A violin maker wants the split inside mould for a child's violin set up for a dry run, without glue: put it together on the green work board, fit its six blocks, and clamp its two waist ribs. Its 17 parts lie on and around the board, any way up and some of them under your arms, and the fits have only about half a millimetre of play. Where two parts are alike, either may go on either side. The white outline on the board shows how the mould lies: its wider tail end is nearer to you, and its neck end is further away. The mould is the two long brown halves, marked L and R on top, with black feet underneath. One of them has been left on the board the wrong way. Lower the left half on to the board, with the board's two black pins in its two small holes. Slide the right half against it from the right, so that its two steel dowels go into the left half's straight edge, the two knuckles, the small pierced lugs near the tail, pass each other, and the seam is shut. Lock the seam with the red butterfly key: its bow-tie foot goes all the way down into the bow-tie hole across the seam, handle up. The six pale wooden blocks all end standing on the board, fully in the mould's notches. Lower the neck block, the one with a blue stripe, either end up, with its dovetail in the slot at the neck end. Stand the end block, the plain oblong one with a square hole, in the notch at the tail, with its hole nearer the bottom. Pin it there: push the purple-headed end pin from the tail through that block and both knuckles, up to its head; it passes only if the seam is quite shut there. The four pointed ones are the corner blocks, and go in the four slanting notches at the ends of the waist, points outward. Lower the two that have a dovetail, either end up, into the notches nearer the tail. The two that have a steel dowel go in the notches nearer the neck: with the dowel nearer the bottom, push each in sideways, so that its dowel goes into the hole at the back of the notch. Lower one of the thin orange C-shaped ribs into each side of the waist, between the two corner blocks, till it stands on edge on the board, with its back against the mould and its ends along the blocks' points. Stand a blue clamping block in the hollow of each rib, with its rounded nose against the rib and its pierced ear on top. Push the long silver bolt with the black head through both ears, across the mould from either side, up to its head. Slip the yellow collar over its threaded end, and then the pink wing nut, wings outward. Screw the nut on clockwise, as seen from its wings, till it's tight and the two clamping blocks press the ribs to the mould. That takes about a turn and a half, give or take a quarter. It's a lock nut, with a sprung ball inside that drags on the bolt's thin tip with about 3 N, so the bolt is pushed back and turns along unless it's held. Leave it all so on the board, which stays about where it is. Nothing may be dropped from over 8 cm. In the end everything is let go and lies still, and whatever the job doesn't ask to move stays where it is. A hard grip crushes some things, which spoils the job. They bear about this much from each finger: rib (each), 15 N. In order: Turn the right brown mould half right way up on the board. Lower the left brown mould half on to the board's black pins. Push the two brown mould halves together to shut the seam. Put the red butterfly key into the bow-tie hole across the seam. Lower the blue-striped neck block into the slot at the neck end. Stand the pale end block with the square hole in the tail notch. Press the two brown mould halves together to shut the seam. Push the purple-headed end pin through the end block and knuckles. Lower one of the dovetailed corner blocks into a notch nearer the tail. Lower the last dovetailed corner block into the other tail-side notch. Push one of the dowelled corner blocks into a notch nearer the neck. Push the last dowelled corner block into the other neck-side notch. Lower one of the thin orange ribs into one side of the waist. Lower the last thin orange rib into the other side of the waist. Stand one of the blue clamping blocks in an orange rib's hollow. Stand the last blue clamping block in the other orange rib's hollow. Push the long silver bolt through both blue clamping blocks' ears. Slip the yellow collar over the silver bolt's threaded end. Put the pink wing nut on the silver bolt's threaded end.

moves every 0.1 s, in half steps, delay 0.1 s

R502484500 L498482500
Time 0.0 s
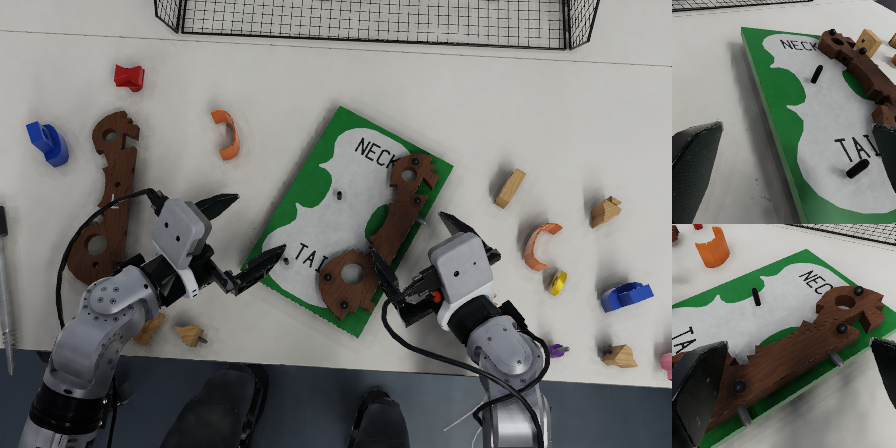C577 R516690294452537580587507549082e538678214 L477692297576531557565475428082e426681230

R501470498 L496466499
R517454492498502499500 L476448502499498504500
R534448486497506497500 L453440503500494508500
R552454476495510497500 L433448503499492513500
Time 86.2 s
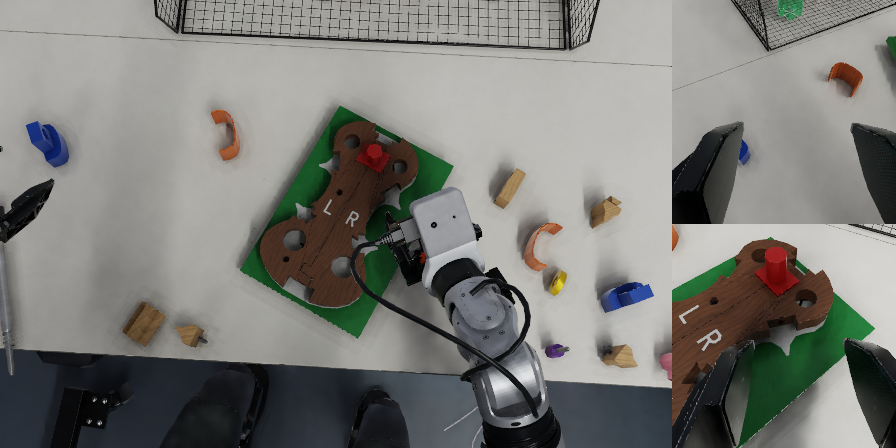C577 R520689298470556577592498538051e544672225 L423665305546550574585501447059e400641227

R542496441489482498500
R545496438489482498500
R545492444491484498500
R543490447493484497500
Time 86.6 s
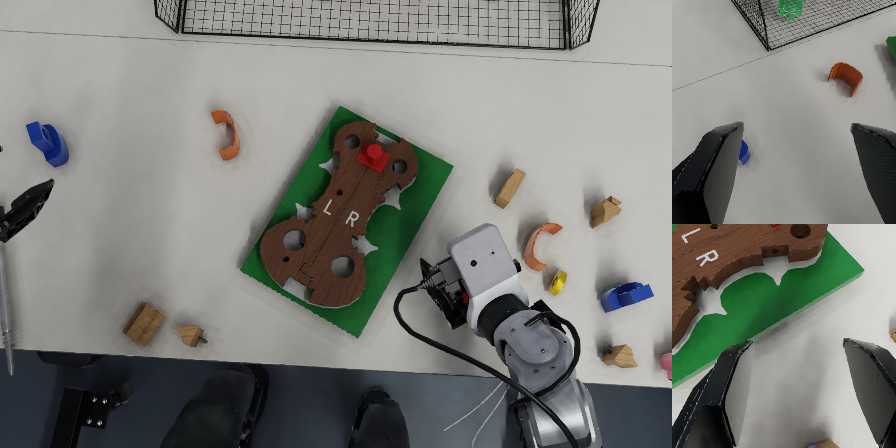C577 R527690288464563569588499547051e551667217 L423665305546550574585501447059e400641227

R540490452493484497500
R541490458495486497500
R532488472498490499500
R531490476500494498500
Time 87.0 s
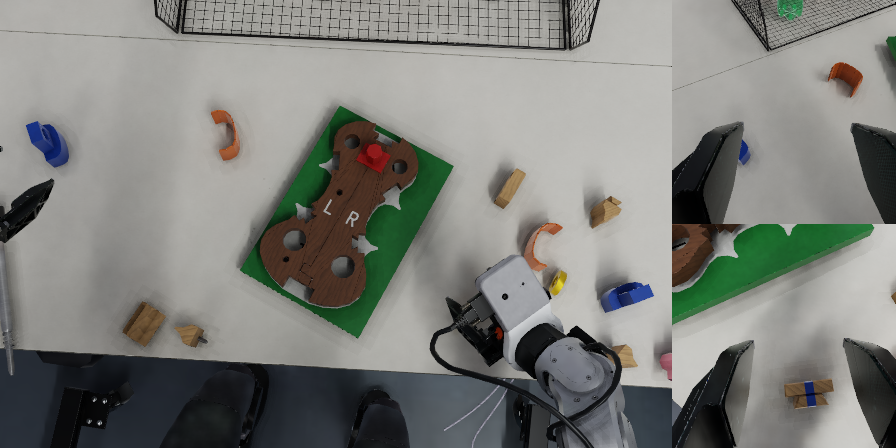C577 R533690279458568561583501556051e556660209 L423665305546550574585501447059e400641227

R528492481500496498500
R529492485499498496500
R526492490
R524494490501500496500
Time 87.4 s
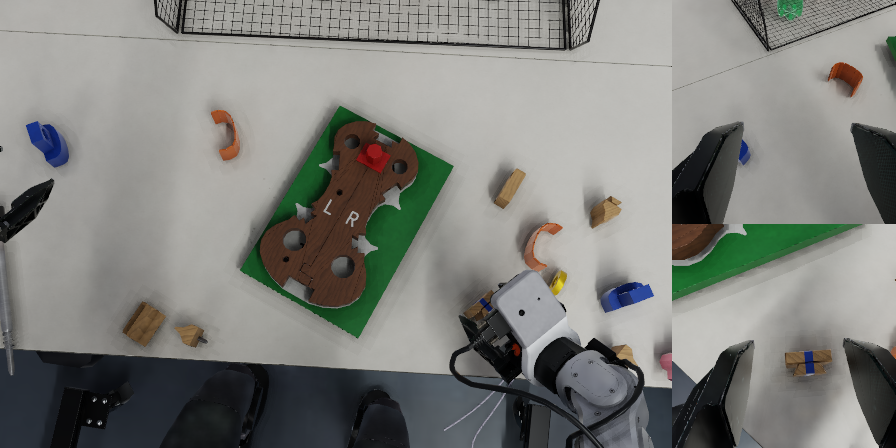C577 R536690274456569557580502560051e557657205 L423665305546550574585501447059e400641227

R524494490501500498500
R525492492501500496500
R524494490499500496500
R521494495
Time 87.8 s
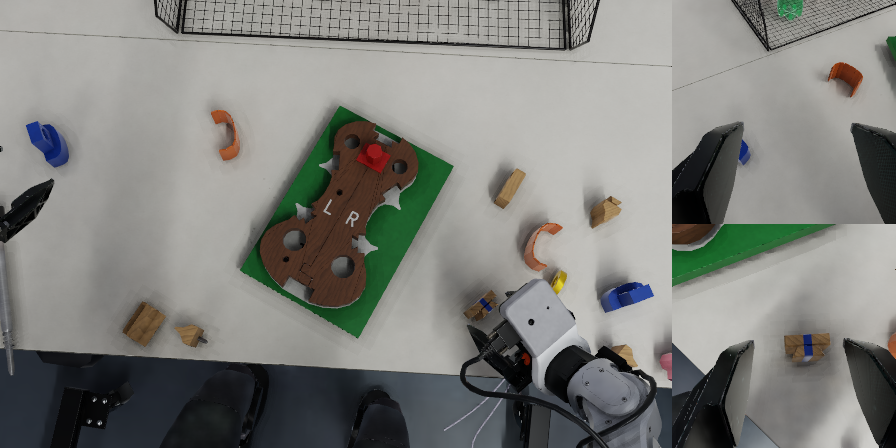C577 R538690272455570555579502562051e557656203 L423665305546550574585501447059e400641227

R518494500
R515494503
R515494503
R515494503
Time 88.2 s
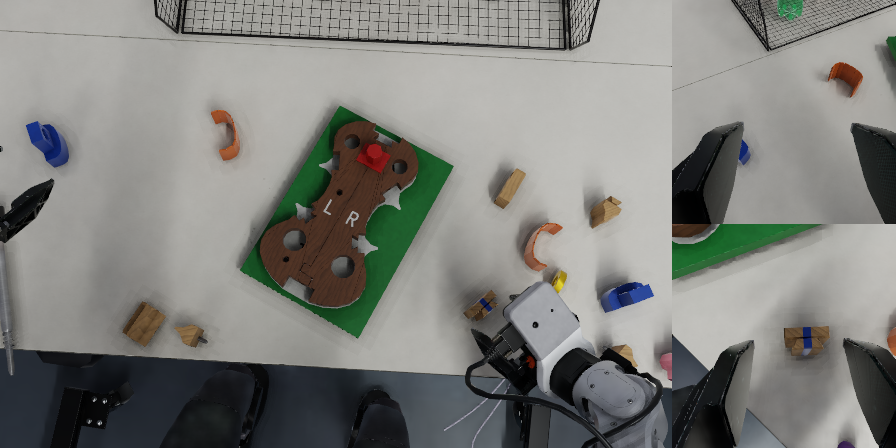C577 R538690271454570555578502562051e558655203 L423665305546550574585501447059e400641227

R515494503
R511496502
R506498501
hold
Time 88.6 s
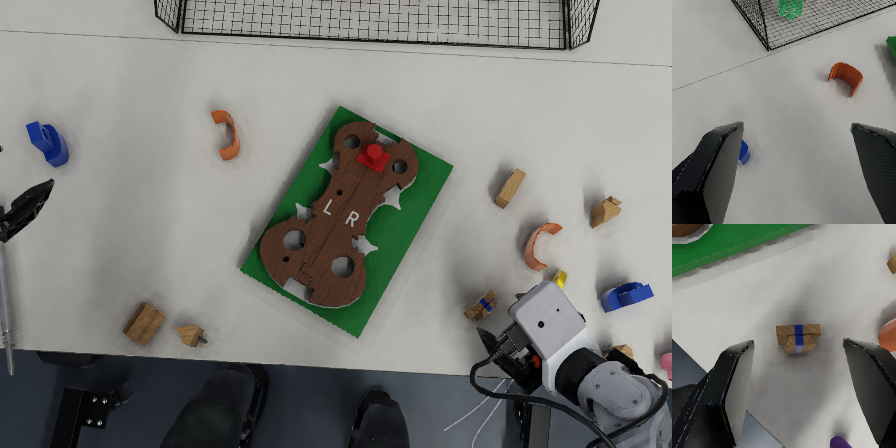C577 R540689272456570556579501561051e558655203 L423665305546550574585501447059e400641227

hold
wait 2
R496514507500496500500
R493526514500492500500
R488536517499492502500
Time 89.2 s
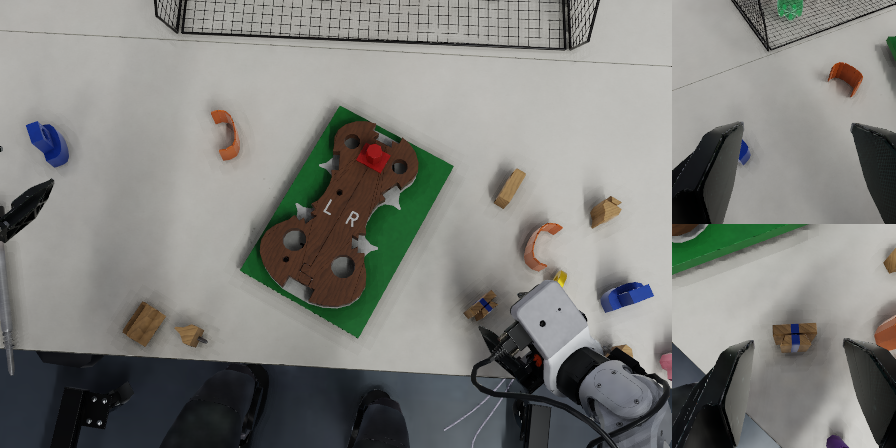C577 R540691273456570556578500562051e557656204 L423665305546550574585501447059e400641227

R485538514499494502500
R486530509
R487524507
R490518509
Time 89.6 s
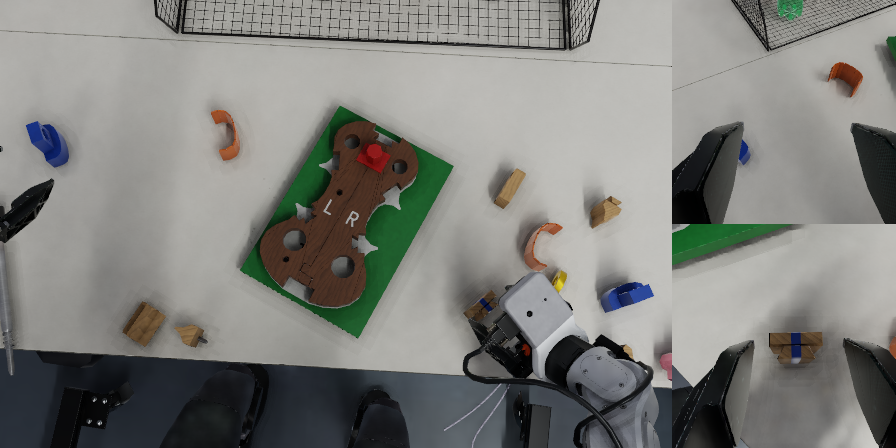C577 R538696275454570554577501564051e557658206 L423665305546550574585501447059e400641227

R490518509
R490514509
R490514509
R490514509
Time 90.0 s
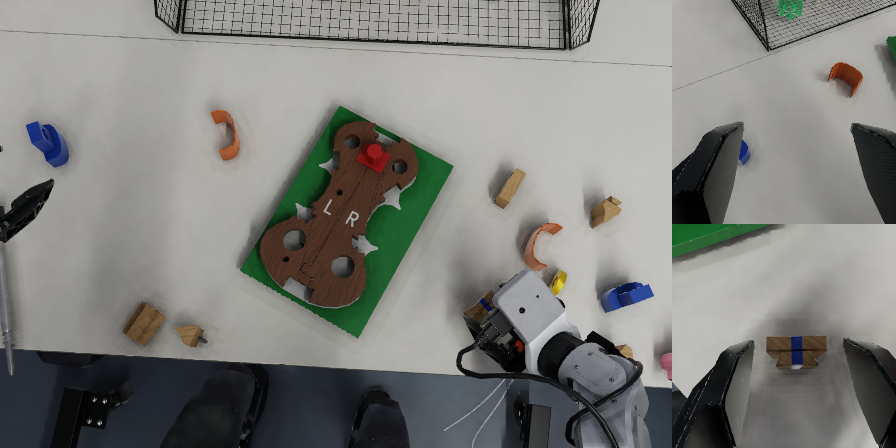C577 R538699276454570554577501564051e556660207 L423665305546550574585501447059e400641227

R489512507
R491506504500498500470
R493500504500498500470
R493498504500498502482
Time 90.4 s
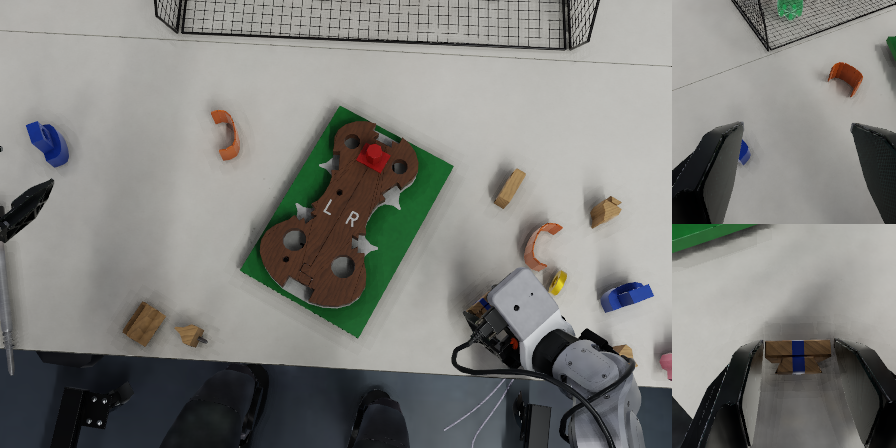C577 R537700276454571554577501564037e556661208 L423665305546550574585501447059e400641227

R495500503500500502489
R494500501500500502489
R494498501500500502489
R494498501
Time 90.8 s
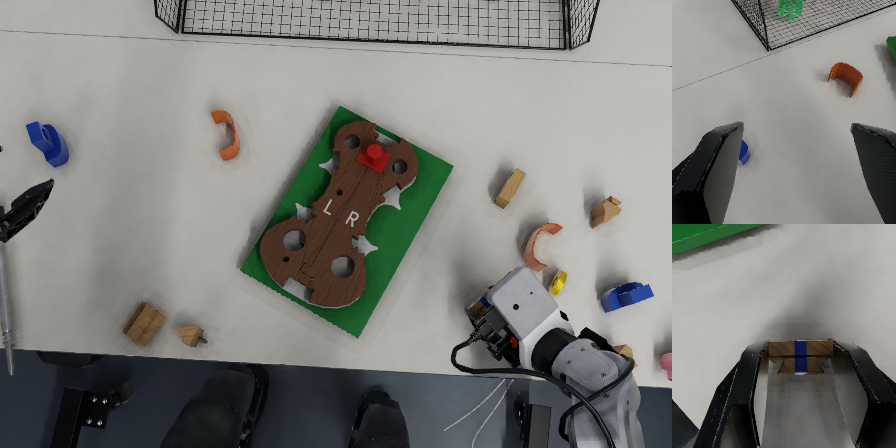C577 R537700277454570554577501564033e556661208 L423665305546550574585501447059e400641227

hold
hold
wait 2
R500484500
R500466502
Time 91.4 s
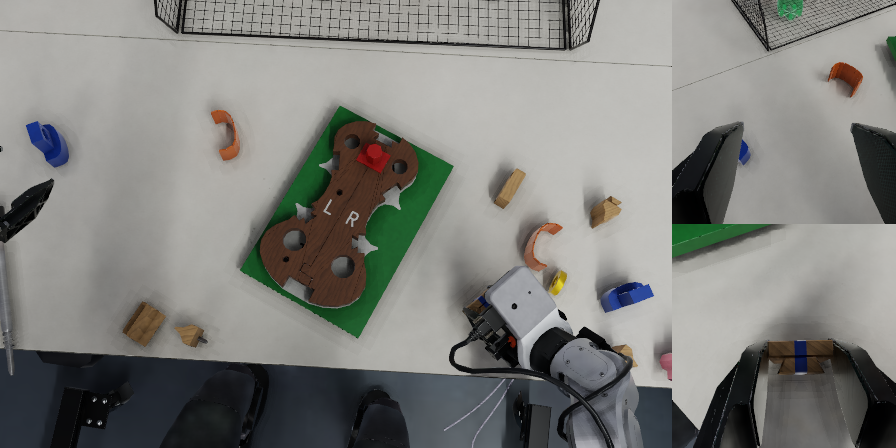C577 R536700277453570554577502564033e556660209 L423665305546550574585501447059e400641227

R506452519506506501490
R510448533511512502490
R517458556518524506490
R520466569523532509490
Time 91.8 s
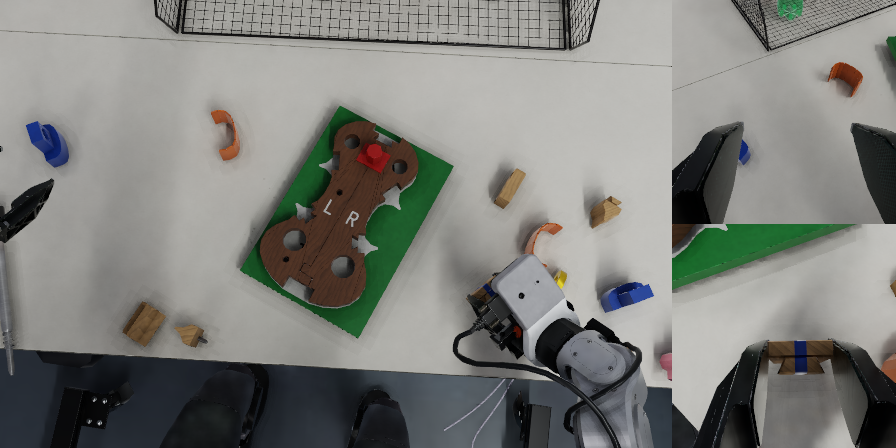C577 R537692282456567560580499560033e556660211 L423665305546550574585501447059e400641227

R527474580524538513490
R533476579521540512490
R533478579520542514490
R532478577518542514490
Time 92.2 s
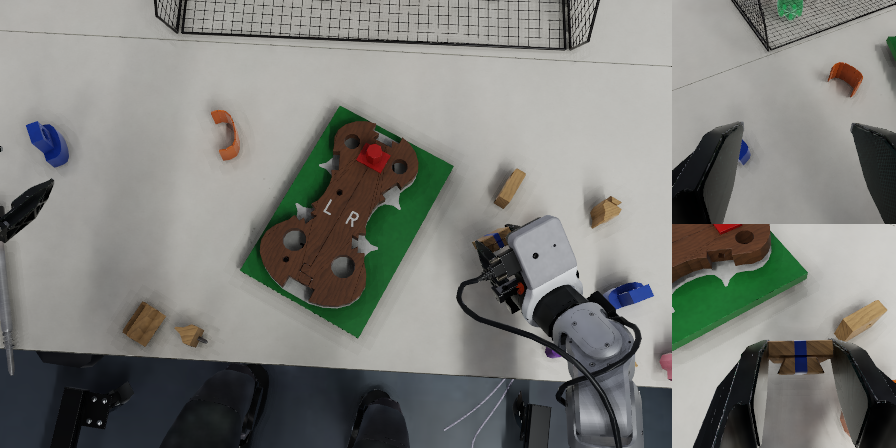C577 R540688296466554577592499540033e552665218 L423665305546550574585501447059e400641227

R528480576516542515490
R525482574513542513490
R521486571509542514490
R518490570506542515490
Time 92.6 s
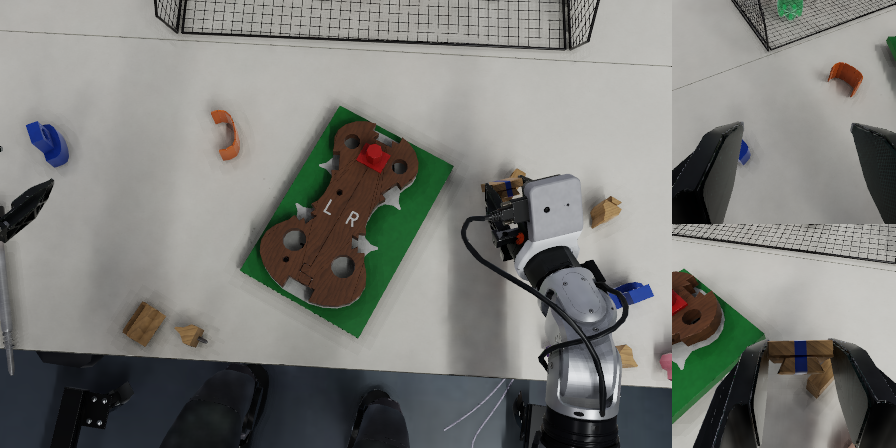C577 R542684310481543588598507517033e545669227 L423665305546550574585501447059e400641227

R510494568502544516490
R503498565498544517490
R487502558491542516490
R476504555487540513490
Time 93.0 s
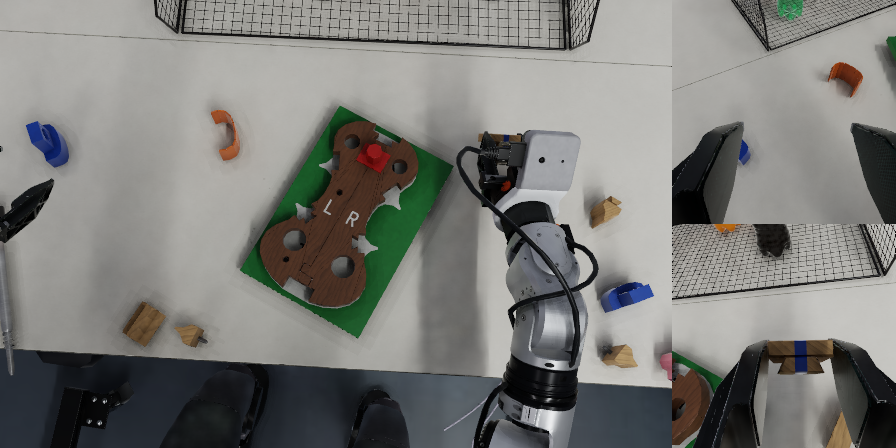C577 R542683320497542591598518495033e537670237 L423665305546550574585501447059e400641227

R455506545480538511490
R445508537475538508490
R433508522469532501490
R429506510468528495490
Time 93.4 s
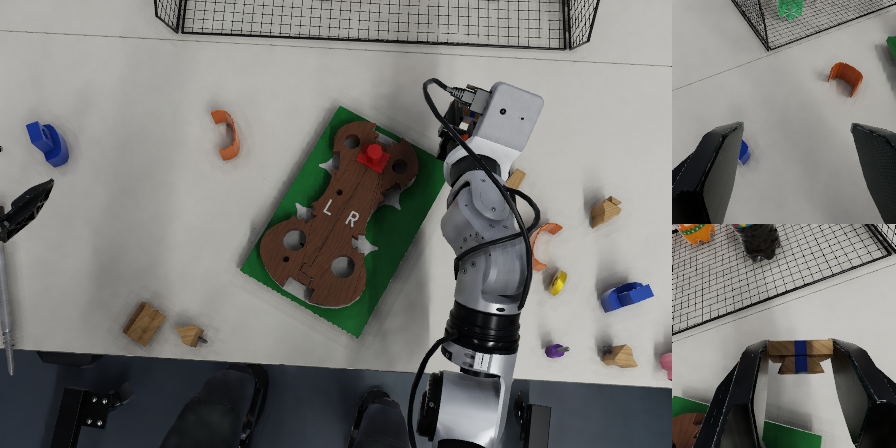C577 R533684328513553584592524470033e525666248 L423665305546550574585501447059e400641227

R447502502476518493490
R457498493479514488490
R463492490482512486490
R455488492482508486490
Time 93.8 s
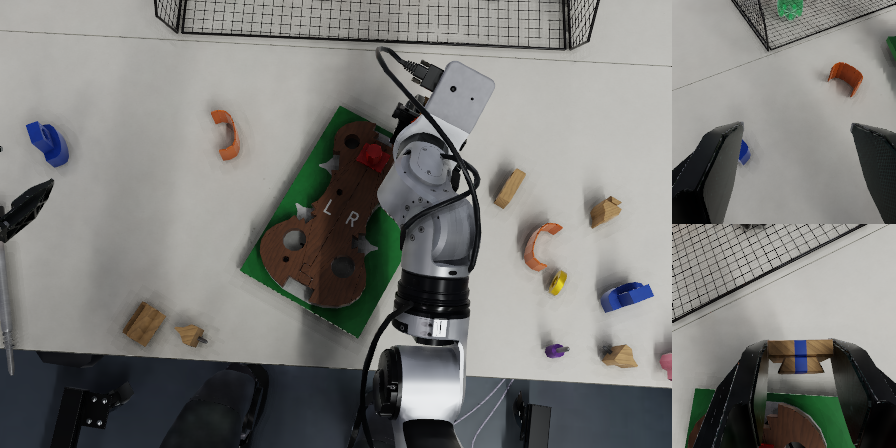C577 R522685327524567570588516455033e515660253 L423665305546550574585501447059e400641227

R462488495487504487490
R479488497493504487490
R481490498495502489490
R482490500497502488490
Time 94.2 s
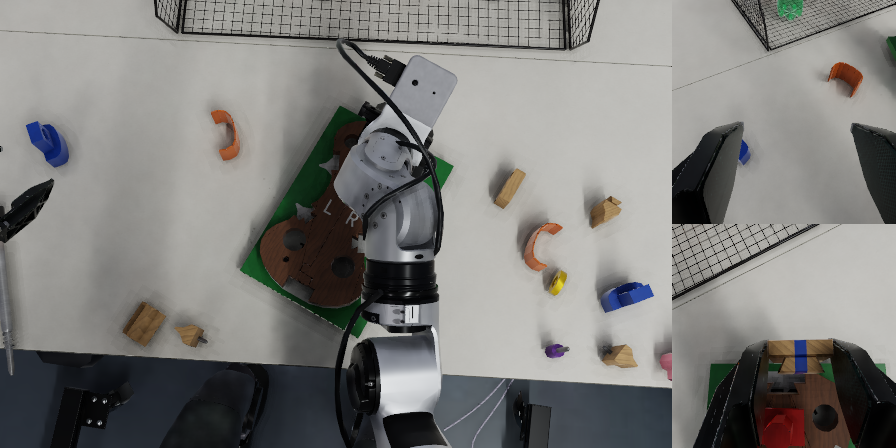C577 R517686325529572563587509451033e510656255 L423665305546550574585501447059e400641227

R482490500497500488490
R484490500500500490490
R484488500500500490490
R484488502502500489490
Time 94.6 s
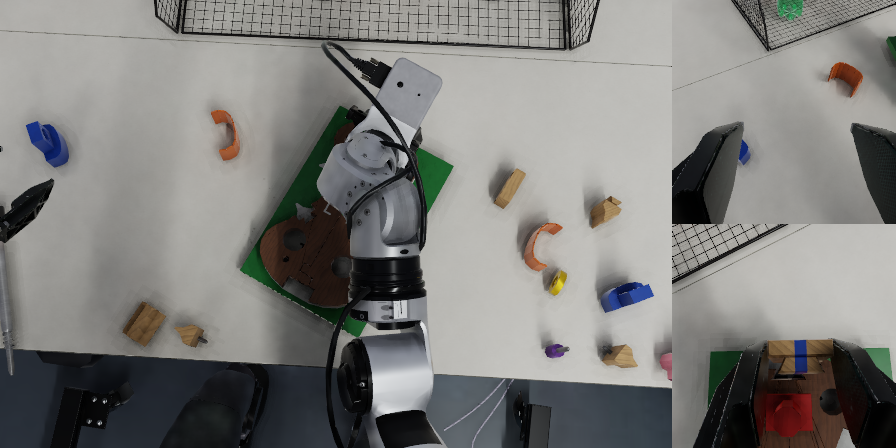C577 R515687324531574560586505449033e509655255 L423665305546550574585501447059e400641227

R486486503502498489490
R491484504504498489490
R496482507504498491490
R496480507504498493490
